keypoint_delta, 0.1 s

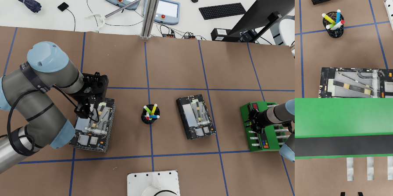R 711 865 231, 0 100 1, 2 1 -100, 24. L -95 684 238, 26 97 -3, -12 0 -99, 88. Camera 980, 16 92 37, 99 -17 0

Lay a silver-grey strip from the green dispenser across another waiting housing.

R515511500500500505500499496 L500500500
